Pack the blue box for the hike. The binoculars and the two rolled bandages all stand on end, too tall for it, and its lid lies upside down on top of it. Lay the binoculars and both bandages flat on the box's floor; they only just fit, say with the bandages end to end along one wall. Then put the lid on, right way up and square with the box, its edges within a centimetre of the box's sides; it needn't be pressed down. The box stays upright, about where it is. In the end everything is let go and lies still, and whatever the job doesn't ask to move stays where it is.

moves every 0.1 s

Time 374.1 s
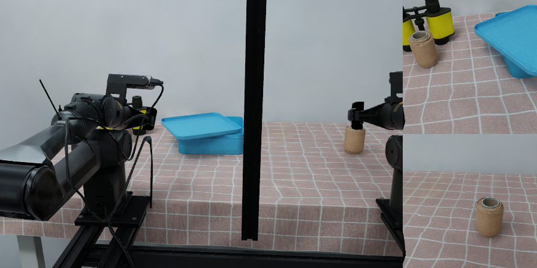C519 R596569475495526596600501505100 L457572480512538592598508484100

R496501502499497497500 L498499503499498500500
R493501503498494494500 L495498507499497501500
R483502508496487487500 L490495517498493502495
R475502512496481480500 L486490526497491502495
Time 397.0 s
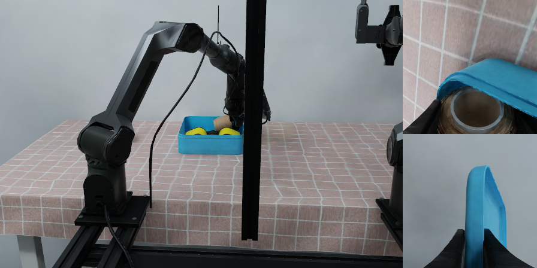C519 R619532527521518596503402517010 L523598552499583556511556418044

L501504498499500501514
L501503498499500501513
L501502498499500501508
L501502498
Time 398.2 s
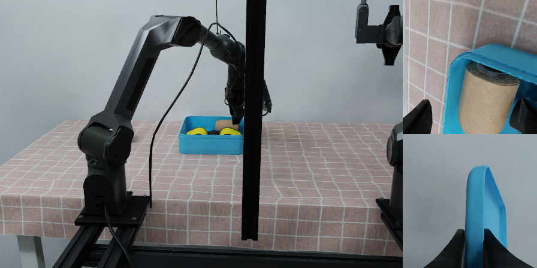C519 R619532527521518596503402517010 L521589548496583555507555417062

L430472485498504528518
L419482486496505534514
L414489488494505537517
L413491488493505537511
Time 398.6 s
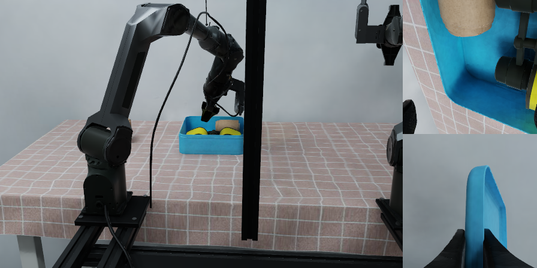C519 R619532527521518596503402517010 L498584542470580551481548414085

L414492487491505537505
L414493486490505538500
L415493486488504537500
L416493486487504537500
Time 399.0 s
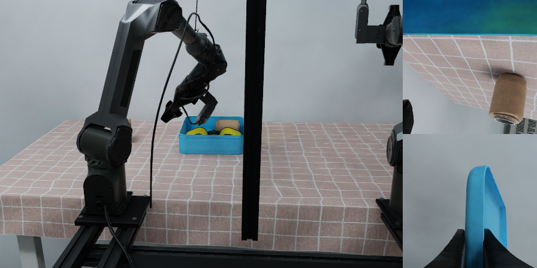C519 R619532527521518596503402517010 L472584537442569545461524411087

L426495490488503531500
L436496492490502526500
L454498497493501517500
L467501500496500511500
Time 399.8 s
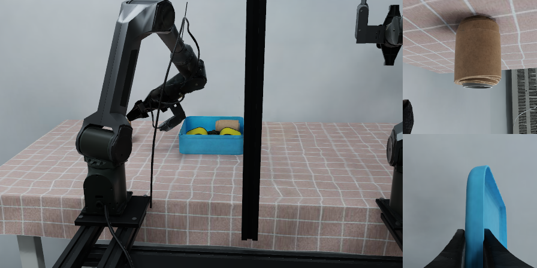C519 R619532527521518596503402517010 L452584535427555540454502411087

L493499499
L493499499
L494499499
L496499499
L498499499
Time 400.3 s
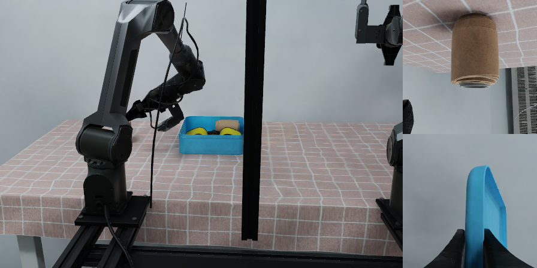C519 R619532527521518596503402517010 L451584535426555539454501411087

hold
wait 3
L496502502
L491505504
L482513509
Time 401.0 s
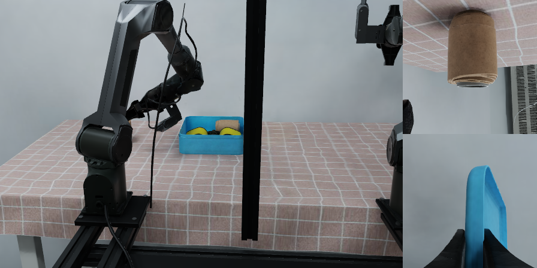C519 R619532527521518596503402517010 L448585536425554539454500411087

L475521513
L474526515
L477527514
L483522512
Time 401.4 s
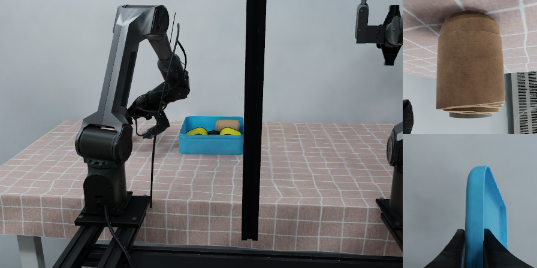C519 R619532527521518596503402517010 L439592540425554538454500411087

L488518509
L494512505
L499507503
L501505501
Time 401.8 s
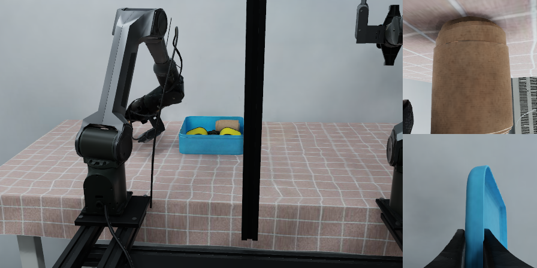C519 R619532527521518596503402517010 L436594541425554539454500411087

L502504501
L502504501
L502504500
L502504501500500499460
L501502500500500500460
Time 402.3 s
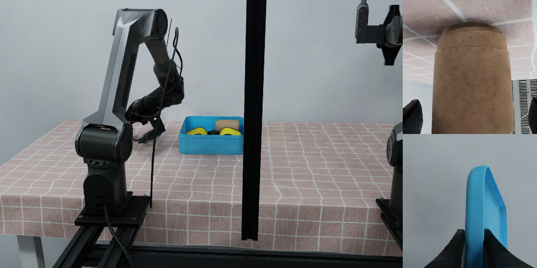C519 R619532527521518596503402517010 L436595541426554539454500411064

L501501500500500500463
L501500501500500500482
L501500500500500500491
L501500500500500500493
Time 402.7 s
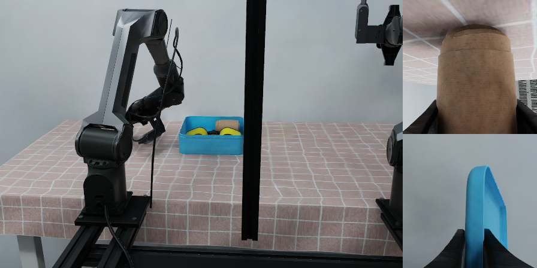C519 R619532527521518596503402517010 L436595541426555538454500411044

L501500501500500500493
L501500501500500500493
L500494500
L500488500
L510475502501498494490
L520463504502497488490
L540460509503495474490
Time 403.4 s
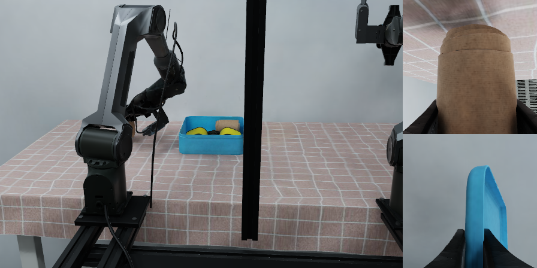C519 R619532527521518596503402517010 L441589543430561538456505410044

L555463511503493463490
L566469513501494455490
L572474512500496450504
L570479511498498449500
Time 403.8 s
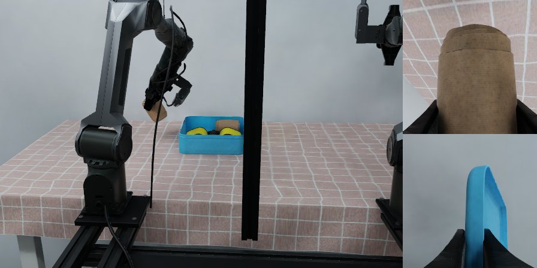C519 R619532527521518596503402517010 L462581547464587534471524407044

L566482510496499449490
L563487510495499450490
L561492508493500450504
L552503507492500456500
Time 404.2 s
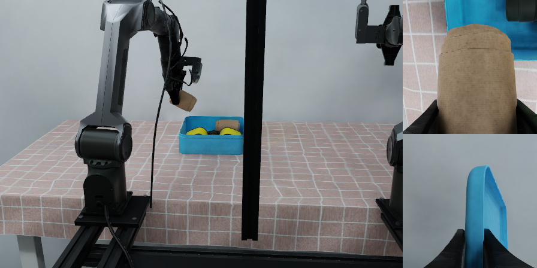C519 R619532527521518596503402517010 L482578550514595528490529405044

L544508507492500461490
L529509506495500474490
L518508505498499484504
L508502505501499492500
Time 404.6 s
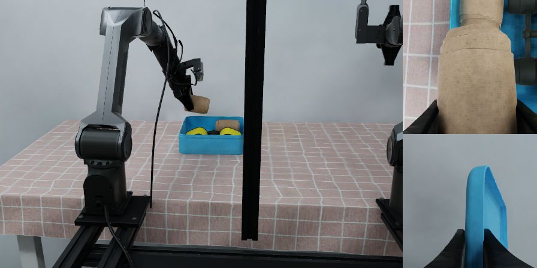C519 R619532527521518596503402517010 L491583551539589521497524403044

L503499503501499496490
L501497503501499497490
L501497503
L501496502
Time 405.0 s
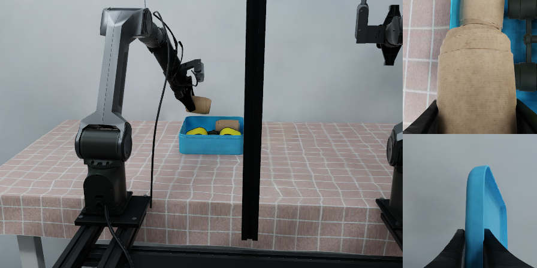C519 R619532527521518596503402517010 L491584551541589521498524403044

L501496502
L500496502
L499497502
L499498501
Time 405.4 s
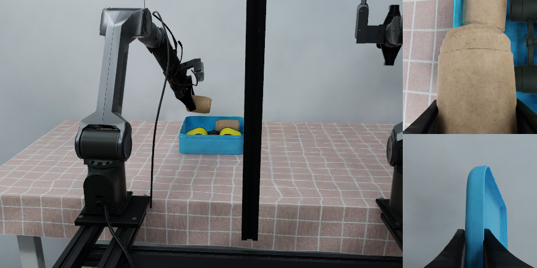C519 R619532527521518596503402517010 L492583552542588521499524403044

hold
hold
hold
hold
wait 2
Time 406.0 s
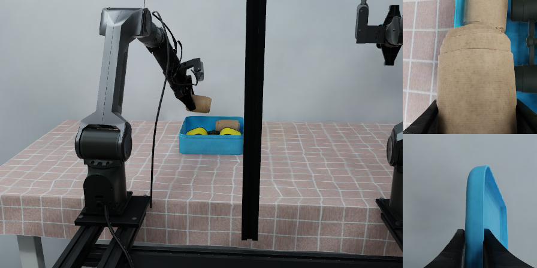C519 R619532527521518596503402517010 L492583552542588522499524403044

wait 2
R497502501500499504492 L504505500
R494503502501498508492 L507510501
R488507503503497517492 L506520502
R483511504504496523492 L506530502
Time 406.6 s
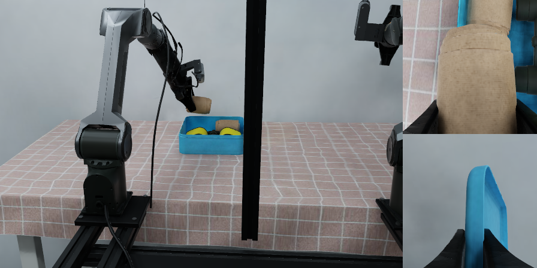C519 R617532527518517597515402515010 L492585553542588523500526403044

R476516505505495534492 L505535501
R472521506505494541492 L504533500
R469525507503493547492 L504525499
R468525508501492548492 L504518499
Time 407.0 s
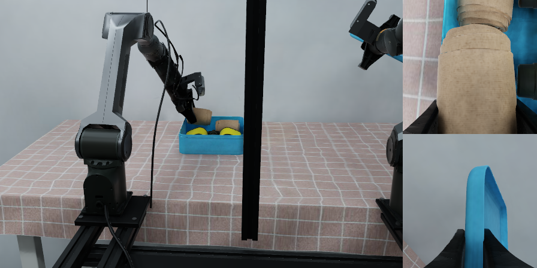C519 R608536528505516599557418510010 L492594553542588523500526403044

R468524509499492549492 L504512499
R469524509497491549492 L504508499
R469524510495491550492 L504506498
R469524511493491550492 L504506498
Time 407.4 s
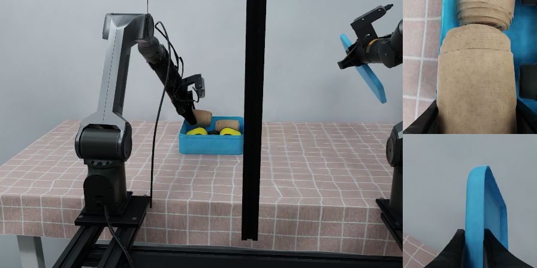C519 R600541531491516598588454516010 L492595553542588523500526403044

R469524513491492549492 L503506498
R470524514489492549492 L503506498
R471523515487492548492 L503505498499501501514
R471520517487491547492 L502503499500501501513
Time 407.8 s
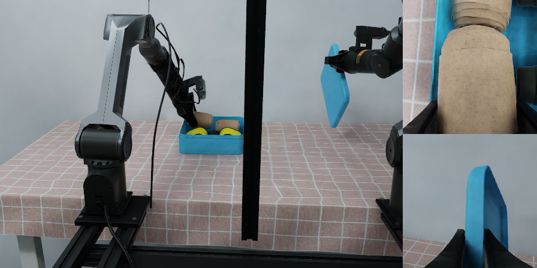C519 R590548535475517595597510524010 L493596553542588522499525403047

R471518519486491547492 L499495499500500500508
R471519520485491547492 L494489499
R471519521483491546492 L490474496
R471520521482490546492 L487458492500498499500
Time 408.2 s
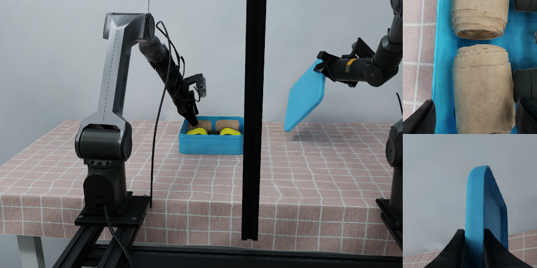C519 R580555543457514589571567523010 L493593552543588522499525403055

R471521521481489544492 L482449474496491490500
R471522520480489544492 L478447458492484481500
R474521518481490538492 L477451444490477473500
R477519515482490532492 L480454439490474469500
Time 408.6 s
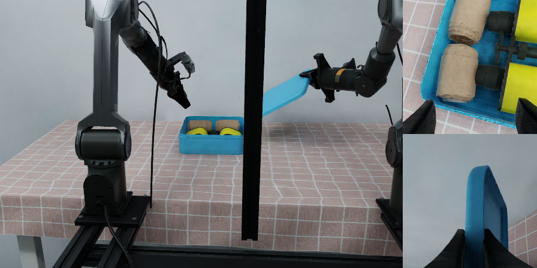C519 R572561550444509582530595511010 L486576538555579526523516404055

R483515510487492522492 L484460445494475470500
R488512506491494515492 L487464453497477473500
R492508503495496508492 L491474467499483481500
R495505501497498504492 L495481477500488486500
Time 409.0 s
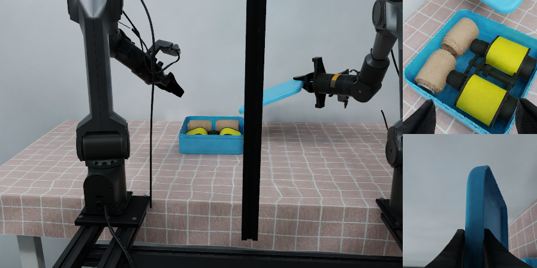C519 R568564552439507579513599502010 L481566524566564540549503413055

R497503500 L498488487500494492500
R498504499 L499493493500498496500
R499504500 L500496496
R499503500 L500498496
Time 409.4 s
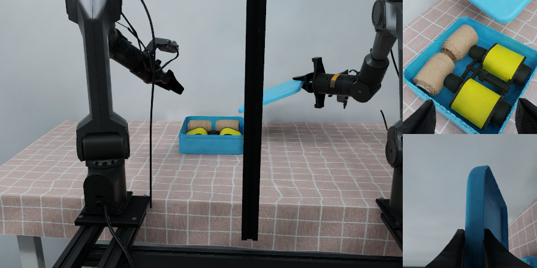C519 R568564552438507578513599502010 L481564522567561542553501415055

R499503499 L500498496
R499502500 L500498497
L501498497
L501499498
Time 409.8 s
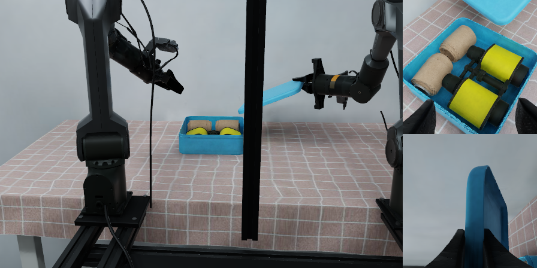C519 R568565552438507578512599501010 L481564522567561542552501415055

hold
hold
hold
R494500499500499500492
R488500499500498501492
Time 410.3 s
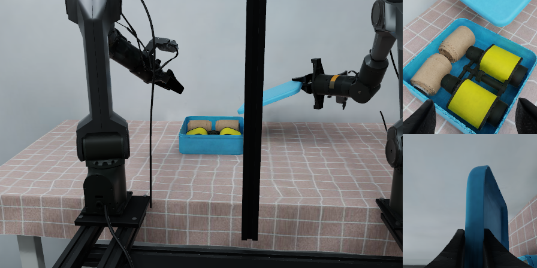C519 R567565552437507578512599501010 L481563521568561542552500415055

R471501497501496501492
R459502497501494502492
R443502495501493503492
R433502494501492503492
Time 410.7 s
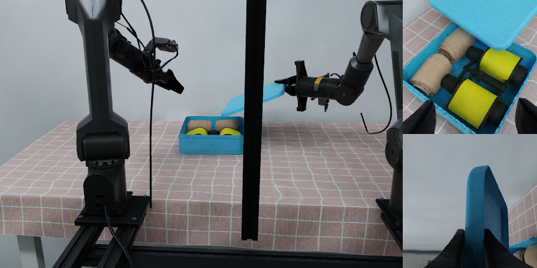C519 R551566550430505572510599503010 L481563521568561542552500415055

R428503491501492504492
R427505490501492503492
R437508491500494503492
R447510493500496502492
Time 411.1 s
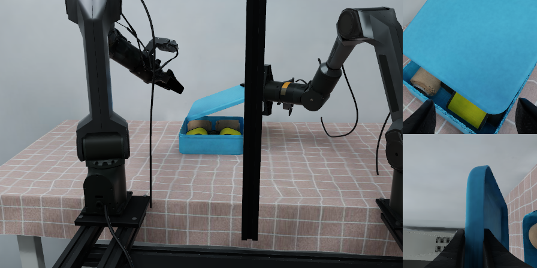C519 R525568545422501563505600505010 L481563521568561542552500415055

R467512496
R483513500
R496512503
R501510504
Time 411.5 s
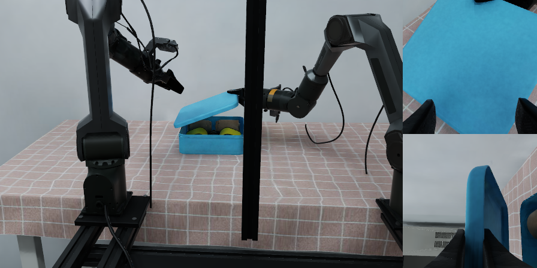C519 R518572543421502562505600504010 L481563521568561542552500415055

R502510503
R502510503
R502509503
R502507503
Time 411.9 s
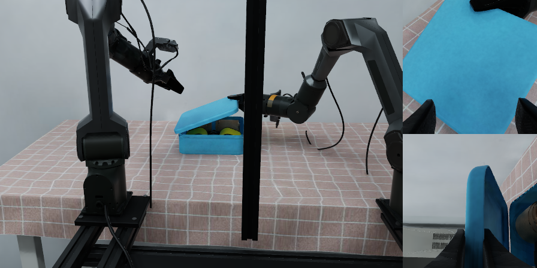C519 R518576544422502562505600503010 L481563521568561542552500415055

R506503503
R509500503
R511503503
R513507502500501497492
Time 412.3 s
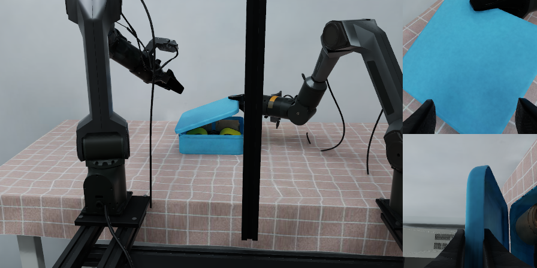C519 R519576544422500563504600504010 L481563521568561542552500415055

R512512501500501495492
R510516500499501493492
R509521500499501491492
R511527500498502489492
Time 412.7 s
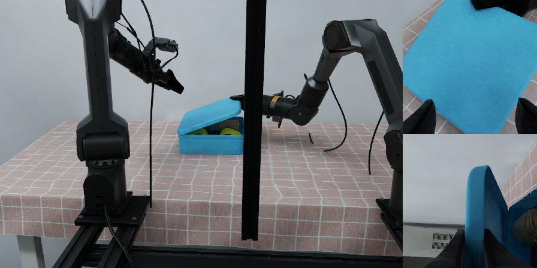C519 R520577545422501562506600506010 L481563521568561542552500415055

R511532500498502487508
R512537501497502486500
R511537500496502484518
R508532498496502485517
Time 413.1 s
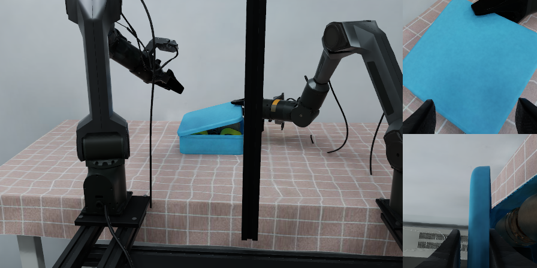C519 R522582545422508563515599506022 L481563521568561542552500415055

R505523498496501488522
R503513498498501491514
R502509498499501493507
R502506498499501495500
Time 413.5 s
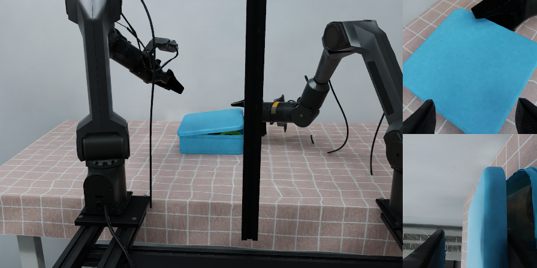C519 R522585545423514563521598504040 L481563521568561542552500415055

R503506498499501495500
R503507498499500496500
R503507498499500496500
R502506498499500497500
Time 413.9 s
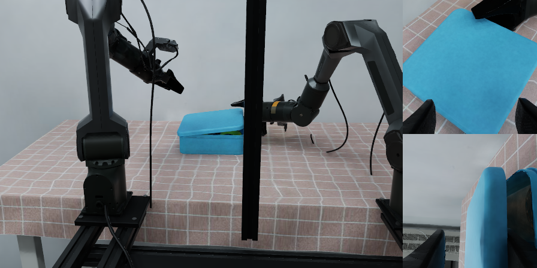C519 R522586545424515563523597504040 L481563521568561542552500415055

R502505498
R502505498
R502504499
R501504499
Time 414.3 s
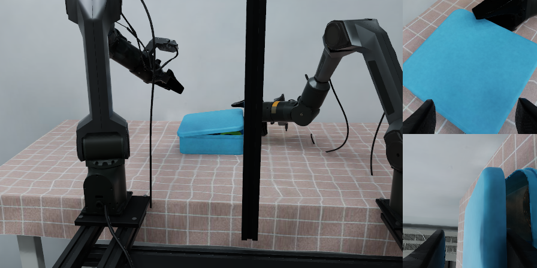C519 R523586544424516563524597504040 L481563521568561542552500415055

R500504499
R500503499
R500503499
R500503499
R500503499
R500503499
R500503499
R500503499
R500502499
R500502500
R500502500
R500502499
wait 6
R508502500
R516503500499501499500
R527503499
R535502500
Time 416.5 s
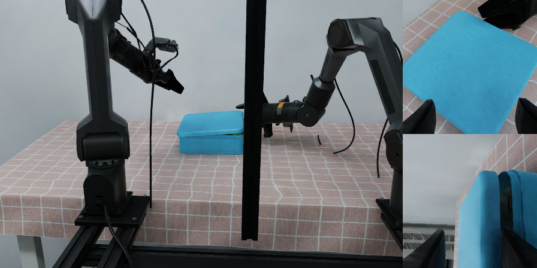C519 R526587543424518562525597503040 L481563521568561542552500415055

R539493500
R541484501
R531471504504501502500
R522462506507500503500
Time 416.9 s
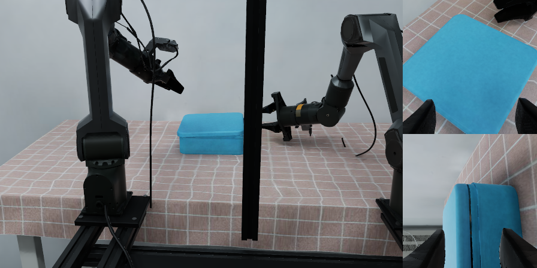C519 R540590541425524562528596497040 L481563521568561542552500415055

R511467506507500504500
R505472507506500504500
R501475507506500504500
R500475507507500504500
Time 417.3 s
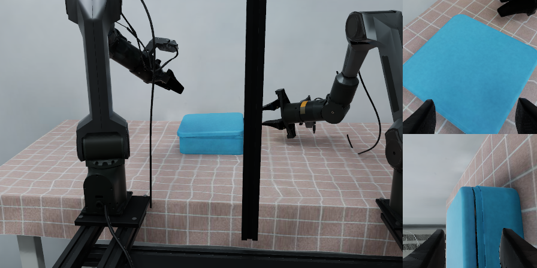C519 R542588541425524561528596497040 L481563521568561542552500415055

R500475508507501504500
R501475508507501504500
R500478507506500503500
R500483506505501503500
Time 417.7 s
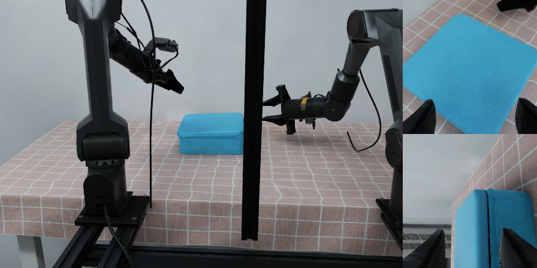C519 R542584542424520562526596500040 L481563521568561542552500415055

R500490505503501502500
R500495503
R500498502
hold
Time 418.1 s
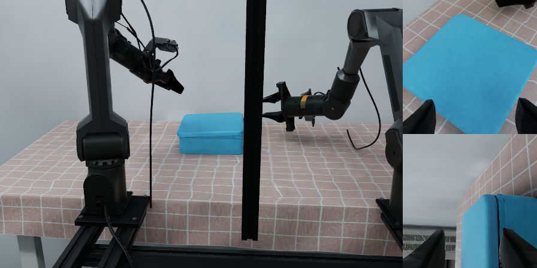C519 R542582543424518563525597502040 L481563521568561542552500415055

hold
hold
hold
hold
